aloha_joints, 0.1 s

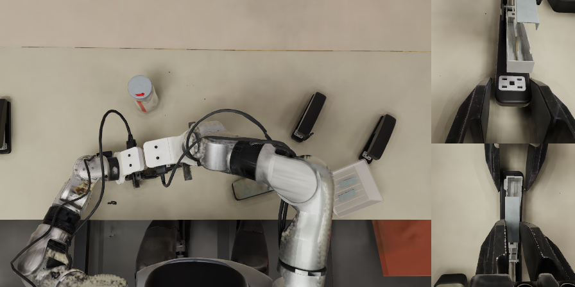R joints -115 -27 106 5 74 35 32, 250 42 68, -7 28 -96, 98 21 -1, 11. L joints -18 50 -27 10 -29 -6 -56, 243 84 9, 19 -88 -43, -98 -22 1, 29. Camera 153 -2 855, 16 -3 -99, 3 -100 3
[-0.312, 0.881, -0.480, 0.169, -0.514, -0.106, -0.981, 0.35, -2.010, -0.465, 1.849, 0.079, 1.297, 0.606, 0.567, 0.14]

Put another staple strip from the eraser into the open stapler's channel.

[-0.312, 0.881, -0.479, 0.169, -0.514, -0.106, -0.981, 0.00, -2.003, -0.438, 1.850, 0.118, 1.289, 0.597, 0.589, 0.09]
